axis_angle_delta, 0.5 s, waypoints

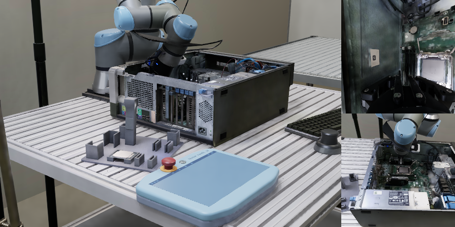R 246 -57 52, -51 2 -86, 86 -3 -51, 15. Camera 1328 -1275 496, -60 74 -30, 78 63 0

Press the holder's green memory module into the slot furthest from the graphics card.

position: 0.7 -0.1 1.0; rotation: 0.08 1.00 0.06 7.5; gripper: 1.6
